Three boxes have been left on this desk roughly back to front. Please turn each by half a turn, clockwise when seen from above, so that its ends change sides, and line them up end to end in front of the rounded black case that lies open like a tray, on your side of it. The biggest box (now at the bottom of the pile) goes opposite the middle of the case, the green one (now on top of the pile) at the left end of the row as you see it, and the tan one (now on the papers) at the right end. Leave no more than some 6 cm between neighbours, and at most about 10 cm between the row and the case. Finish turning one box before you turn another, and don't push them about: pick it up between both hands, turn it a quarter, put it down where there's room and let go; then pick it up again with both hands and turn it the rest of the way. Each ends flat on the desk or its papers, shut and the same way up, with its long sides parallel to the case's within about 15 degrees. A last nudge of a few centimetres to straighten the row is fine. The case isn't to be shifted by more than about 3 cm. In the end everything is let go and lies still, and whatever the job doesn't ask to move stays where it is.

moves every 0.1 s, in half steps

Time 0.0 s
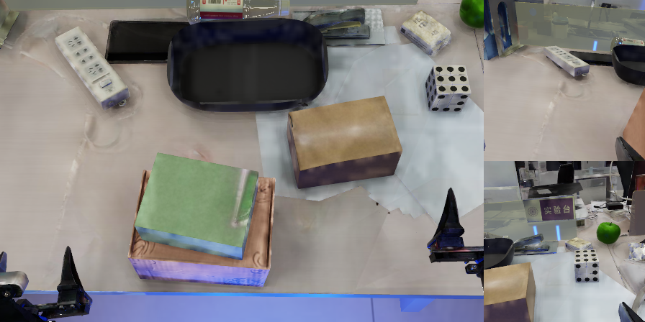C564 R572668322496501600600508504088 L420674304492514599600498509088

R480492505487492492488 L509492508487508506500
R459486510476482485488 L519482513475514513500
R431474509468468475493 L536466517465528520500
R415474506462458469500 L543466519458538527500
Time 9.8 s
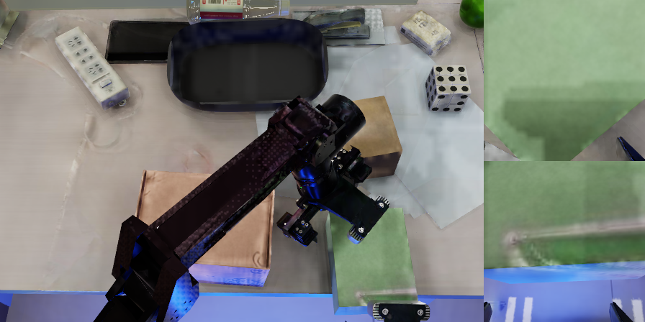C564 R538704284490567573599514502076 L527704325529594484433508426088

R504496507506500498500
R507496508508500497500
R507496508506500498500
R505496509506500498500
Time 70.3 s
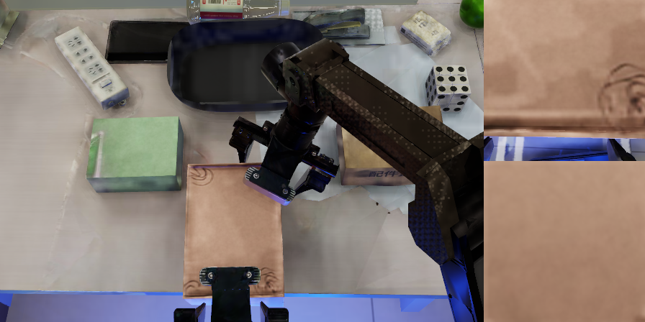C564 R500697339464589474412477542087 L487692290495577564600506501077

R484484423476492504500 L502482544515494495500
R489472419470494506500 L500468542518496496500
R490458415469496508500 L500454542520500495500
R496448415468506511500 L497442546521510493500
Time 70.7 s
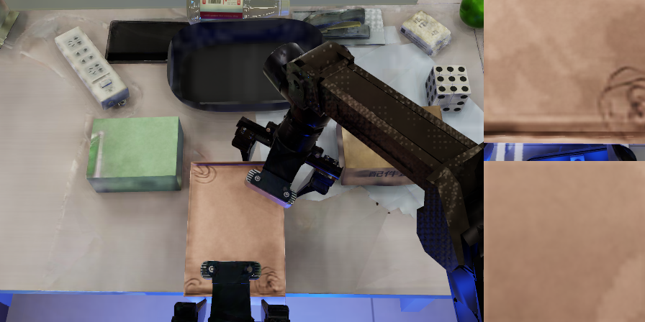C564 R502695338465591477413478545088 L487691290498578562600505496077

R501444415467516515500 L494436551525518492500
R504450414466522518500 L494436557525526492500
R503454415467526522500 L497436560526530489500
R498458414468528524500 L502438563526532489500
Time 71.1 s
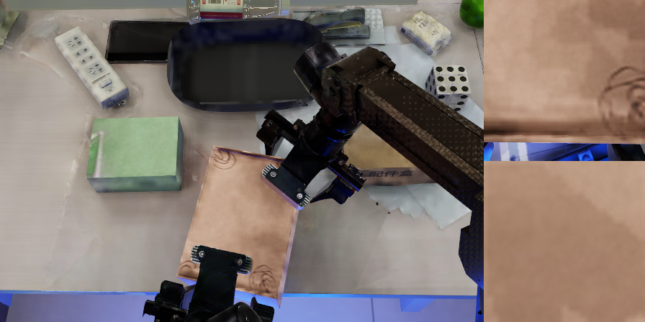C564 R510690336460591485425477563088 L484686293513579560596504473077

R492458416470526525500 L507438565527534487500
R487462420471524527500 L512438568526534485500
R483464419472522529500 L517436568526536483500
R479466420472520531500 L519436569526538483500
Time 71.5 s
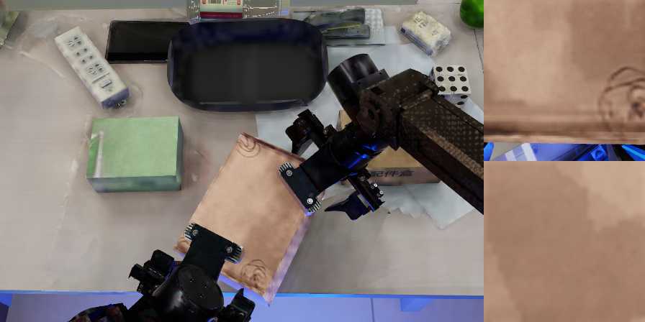C564 R517687333457590497444476579088 L481683298528578555586504450077

R474466424475520532500 L521436569528540482500
R469466426476518534500 L524436570528542482500
R464466432477516533500 L526438571528544482500
R460468438478516535500 L530440574526546483500
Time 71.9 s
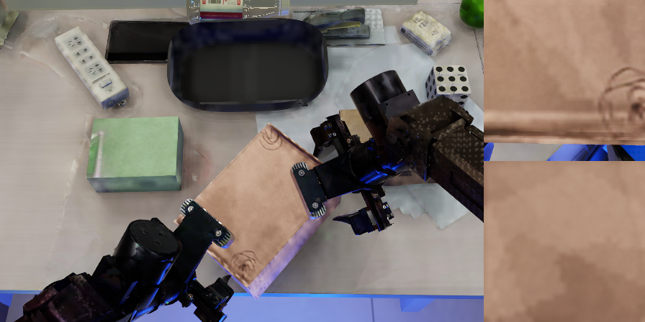C564 R522686330456589508465474590088 L479682305541578547571504430077

R457470443481514536500 L532440576526548483500
R453470448483514537500 L532444576524550483500
R448470452485512537500 L534448575524552483500
R441470463486512539500 L533456578519554483500
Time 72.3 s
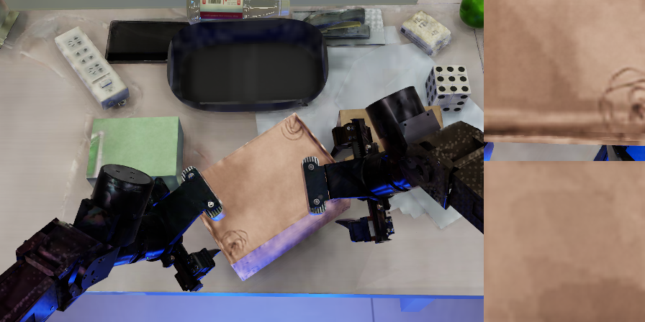C564 R526685330457588520489473596088 L477681316551578536552505415077

R435472471488512538500 L531462578517556482500
R427474483489510537500 L533468579514554480500
R422476493493508536500 L535472579512554479500
R423476490493498536500 L541470558511546477500
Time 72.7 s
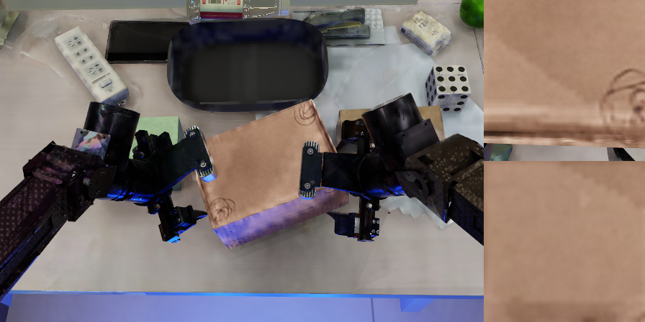C564 R525685333459586531512472595088 L474683331556580523531506405077

R418480496493494536500 L543470551508542474500
R416484508495494534500 L545472557506542473500
R414484514496496533500 L545476559504542469500
R412484520499494534500 L548482555504540469500
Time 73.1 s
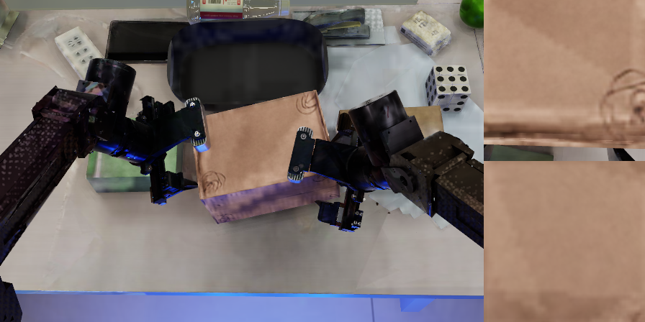C564 R523688339461585535525473593088 L472686344557581513515505401077

R409486525501492534500 L550486553502538468500
R414480514503486533500 L552478529502530468500
R414482508503482533500 L555480513501524466500
R417488511504482530500 L558484514501524466500
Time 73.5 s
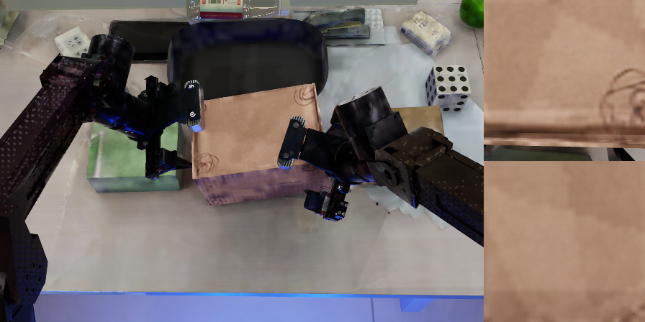C564 R520692344463585538532474591088 L470691354558581508506505400077

R421492504504480530500 L561488507499522466500
R424486494503478528500 L563486491499518466500
R438484492503480527500 L552482486499514471500
R451488491499484522500 L540488486498510475500
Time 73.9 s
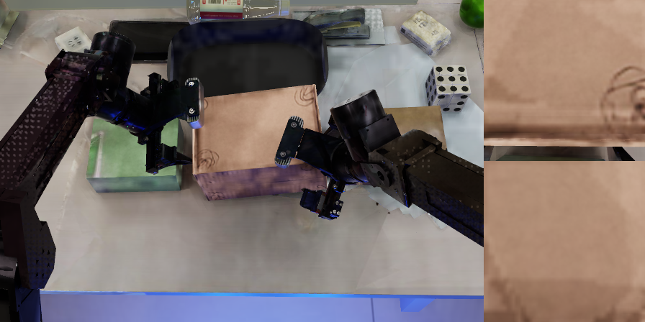C564 R520695346464585539534473590088 L470693356560580506504505400077

R468490492499488517500 L521492488498508482500
R481492494498492513500 L507494489497506486500
R492492496498494511500 L499496492497502491500
R497492499501498508500 L496496493497502492500
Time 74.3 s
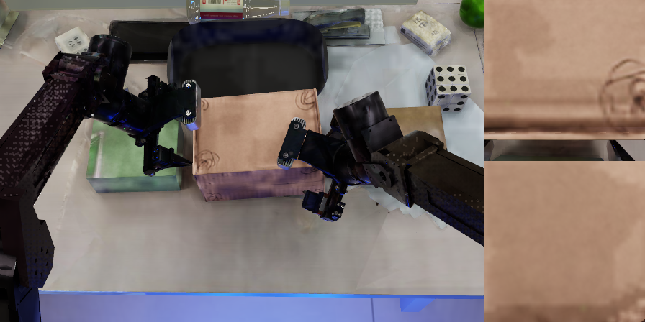C564 R521696345463585537535475591088 L470694355561579505503503400077

R501490496500498506500 L494492494498502494500
R502486495500496506500 L490488497500502494500
R505484496502496506500 L491484499500502494500
R502486495500494506500 L493482498502502493500
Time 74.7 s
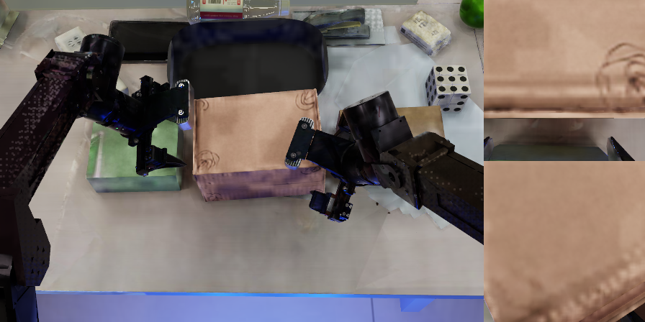C564 R524695344463585538535475590088 L467693355561579504504502400077

R502488493501494508500 L492484496501502491500
R502488493501496508500 L492484496501504491500
R498488494501496508500 L497480497501504491500
R492488496500494506500 L505480496501504491500
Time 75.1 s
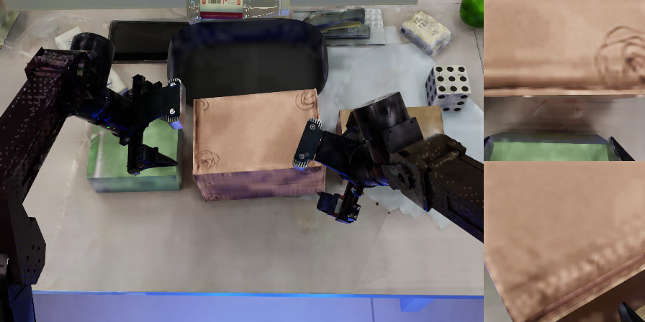C564 R526695344463585538535475590088 L464692355560580504503502400077

R489492498500494506500 L509486497501502491500
R487492498501494508500 L510488499501502491500
R485490501501496508500 L510486499501502491500
R485490501501496508500 L510486499501502491500
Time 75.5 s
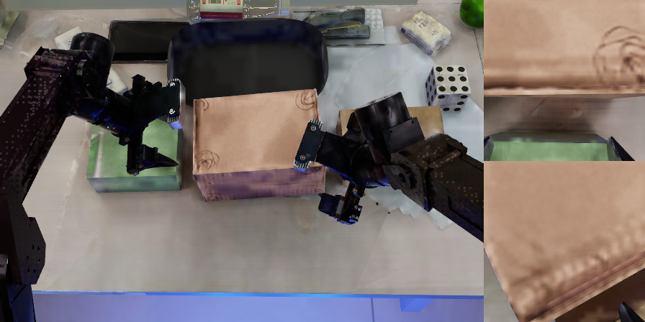C564 R527695343463585537535476591088 L464692354560580503503502400077

R485490501503496508500 L510486499501502491500
R485490501503496508500 L510488499501502491500
R486490503503496508500 L510488499501502491500
R486490503503496508500 L508490499502502493500
R488490502503496508500 L506490500502502493500
R488490502503496508500 L506490500502502493500
R486490503501496508500 L506490500502502493500
R485490501501496508500 L506490500502502493500
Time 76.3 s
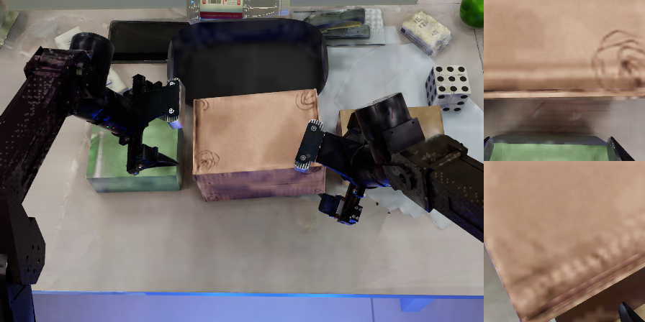C564 R527695343463585537535476590088 L464692354562578503503502400077

R485490501501496508500 L506490500502502493500
R485490501501496508500 L504492501
R485490501503496508500 L504494499
R485490501503496508500 L504494499
R486490503500496506500 L504494499
R486490503500496506500 L504494501
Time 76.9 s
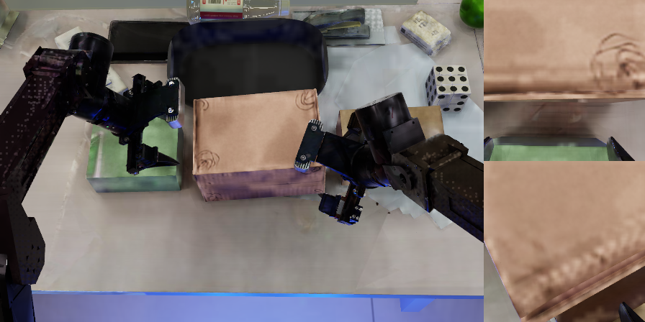C564 R527694343463585537535475590088 L465691354563578503502502400077

R486492503503496508500 L504494499
R487494500500496506500 L504494499
R488492502500496506500 L504494501
R488492502501496508500 L504494501
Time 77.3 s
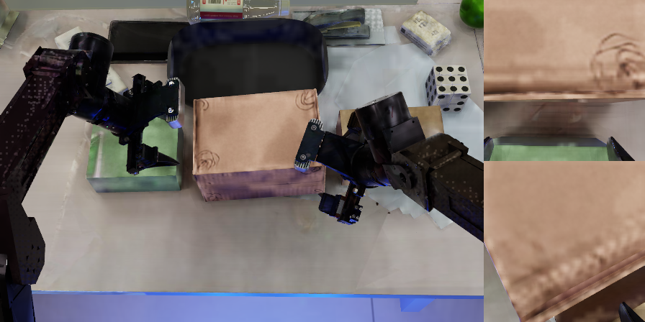C564 R527694343463585537535476591088 L465691354563578503502502400077

R486492503503496508500 L504494499
R485492501503496508500 L504494499
R501474489504504511500 L490482489502490495511
R516454478506512517500 L477470476504480492511
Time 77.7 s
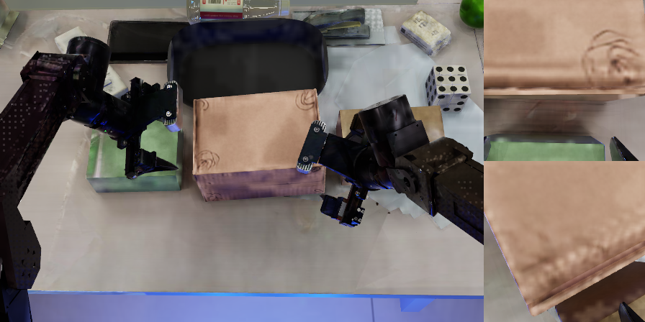C564 R528692342462584539537475589088 L463691352563578505506502400083

R530428471507526527500 L466444463509458489507
R536418462507534533500 L463430453509444484500
R531418462505536539500 L471420453511436482500
R524424466501536540500 L476424453510432480500
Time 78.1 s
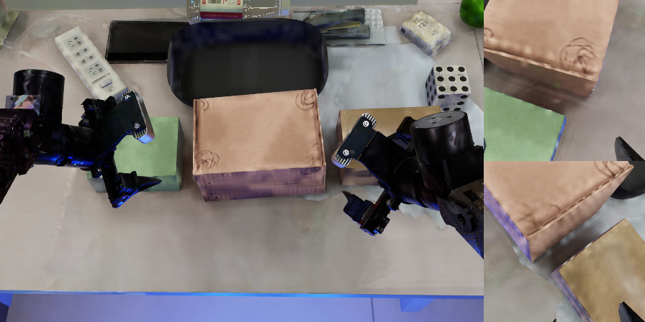C564 R537678335460574553560478577088 L456678341562572531539505408087

R521434469498532537500 L479434457507434483500
R518440473497528535500 L479438463505438484500
R513448477496524533500 L481448469504446486500
R509454478498520530500 L484456472502454487500
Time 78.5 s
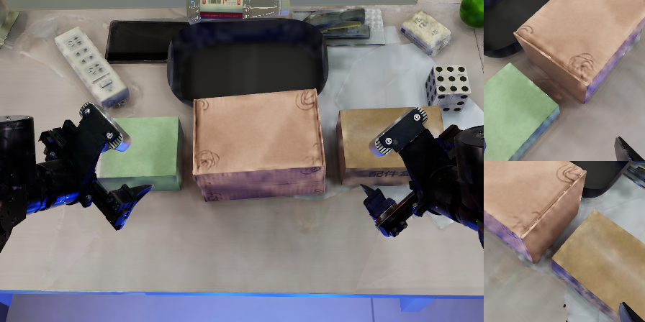C564 R542667330459567562578490562088 L452667332552566554570503429087

R506460481498516526500 L486466477501462489500
R506466485499512522500 L489472480501468489500
R497478492499504515500 L493484492502480493500
R490484497501498510500 L496492501501490497500
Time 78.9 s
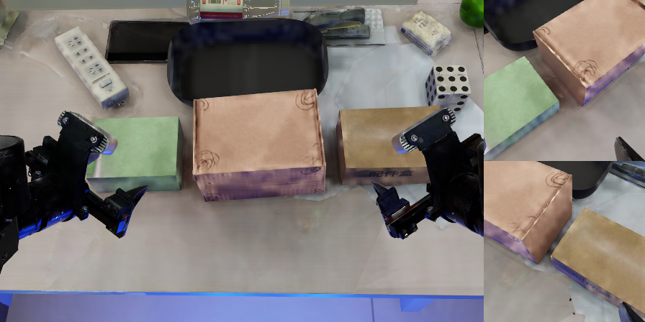C564 R545664328459565565584498555088 L451662329546564562581500441087

R487486500503496508500 L498498507
R488486502503496508500 L499498504
R488488502503496508500 L499498504
R488488502503494508500 L501498504
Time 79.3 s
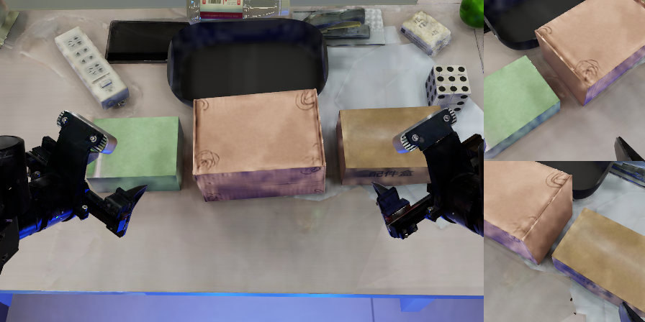C564 R545664328459564565584498555088 L450662329545564562581499442087

R488488502503494508500 L501498504
R486488503502494506500 L499498504
R486488503504494505500 L499498504
R488488502504496505500 L499498504
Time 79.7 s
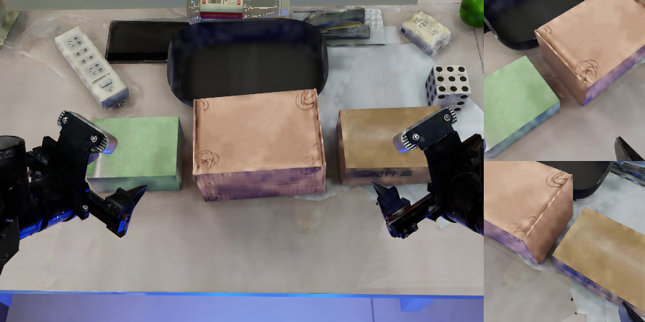C564 R545664328459565564584499555088 L450662329545564562581499442087

R488488502504496505500 L499498504
R488488502504496505500 L499498504
R491488503504496505500 L501498504
R491488503504496505500 L501498504
R489488504504496505500 L499498504
R488488502504496505500 L499498504
R491488503504496505500 L501498504
R491488503502496506500 L501498504
R489490504502496506500 L499498504
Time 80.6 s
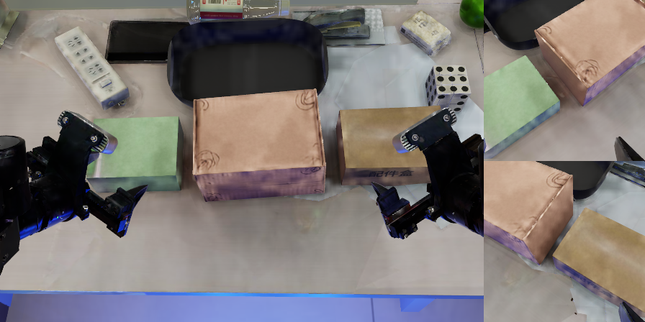C564 R545664328459565564584499555088 L450662329545564562581499442087

R488488502502496506500 L499498504
R488488502504496507500 L499498504
R490488501504496507500 L499498504
R489488504504496505500 L499498504
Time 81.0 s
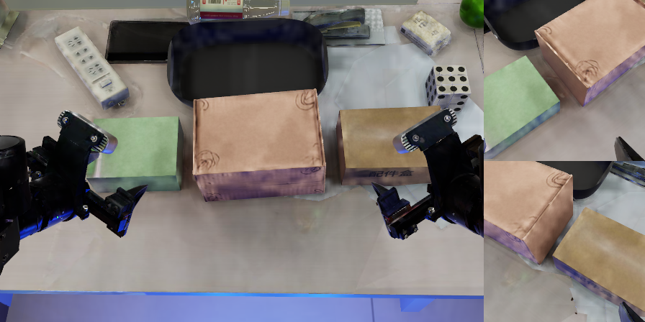C564 R545664328459564565584499555088 L451662329545564563581500442087

R489488504504494505500 L501498504
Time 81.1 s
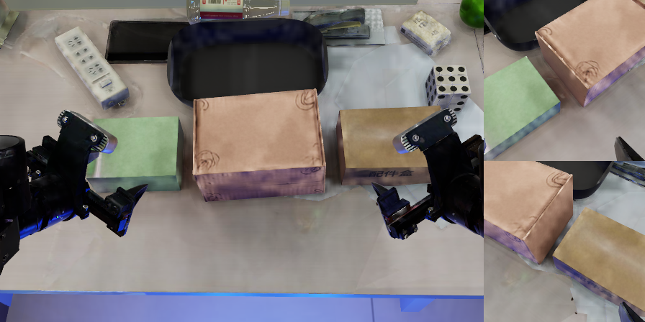C564 R545664328459564565584499555088 L451662329545563563581500442087

done
